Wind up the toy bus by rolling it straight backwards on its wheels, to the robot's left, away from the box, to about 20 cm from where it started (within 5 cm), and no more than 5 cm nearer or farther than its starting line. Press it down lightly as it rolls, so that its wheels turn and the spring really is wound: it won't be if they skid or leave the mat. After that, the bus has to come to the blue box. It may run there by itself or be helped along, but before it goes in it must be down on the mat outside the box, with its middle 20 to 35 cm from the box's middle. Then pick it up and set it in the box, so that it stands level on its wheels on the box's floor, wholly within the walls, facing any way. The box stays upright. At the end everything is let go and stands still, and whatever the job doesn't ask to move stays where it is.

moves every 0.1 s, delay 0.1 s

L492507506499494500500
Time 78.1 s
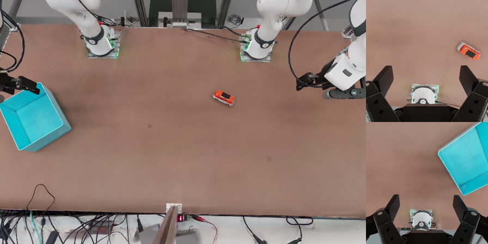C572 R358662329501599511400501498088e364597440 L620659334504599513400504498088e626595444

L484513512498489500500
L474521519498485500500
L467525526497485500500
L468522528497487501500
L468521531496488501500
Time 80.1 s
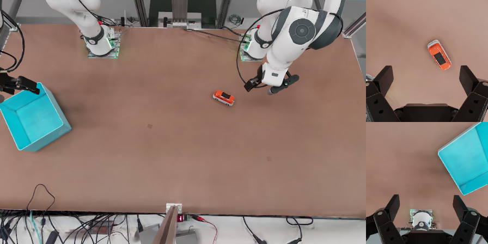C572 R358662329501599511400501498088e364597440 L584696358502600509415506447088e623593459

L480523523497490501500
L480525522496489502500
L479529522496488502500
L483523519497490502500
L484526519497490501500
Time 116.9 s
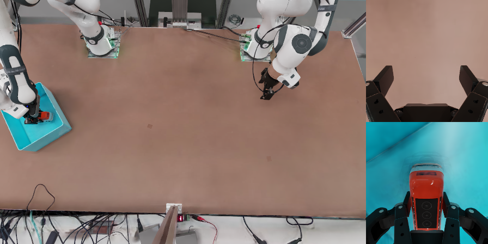C572 R300758339502600501514501401051e351616411 L605724365500600500498500400087e624593463

R495508496
R496507497
R498505498
R499503499
R501503499
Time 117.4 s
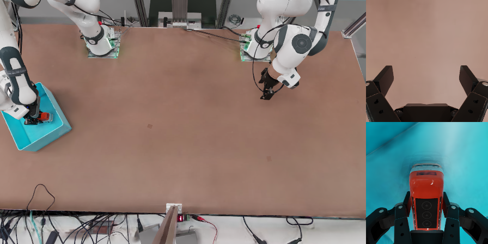C572 R299759338500600500514500401051e351617410 L605724365500600500498500400087e624593463

R501503499
R501502499
R501502499
R501502499
R501502499
R501502499
R501502499
R501502499
R501502499500500500537
R501502499500500500537
R501502499500500500537
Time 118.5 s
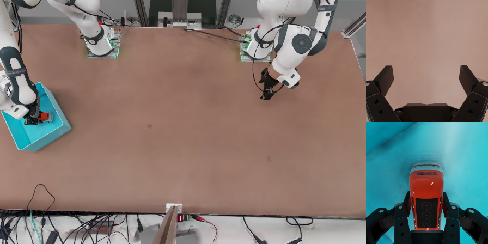C572 R299759338500600500514500401053e351617410 L605724365500600500498500400087e624593463

R501502500501500500531
R499499502501501500520
R498496502500501500508
R498494503
R498494503
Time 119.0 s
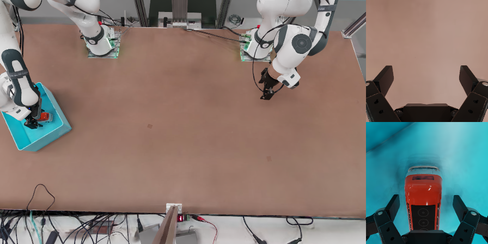C572 R299761337500600500515500401087e350618409 L605724365500600500498500400087e624593463

R499495503
R501495503
R503495503
R503496503
R504497503
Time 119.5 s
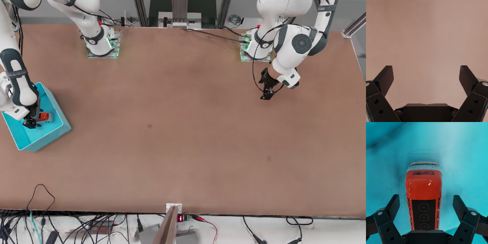C572 R298760337500600499514499401087e350617410 L605724365500600500498500400087e624593463

R504484504
R503471505
R503451504
R503436504
R506424505
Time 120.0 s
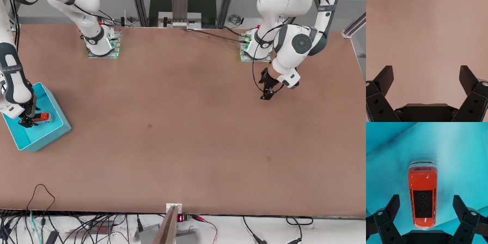C572 R299752336502600499514499401087e351614414 L605724365500600500498500400087e624593463

R508420506
R511419507
R513422507502500502500
R516432506502500503500
R518441503502500503500
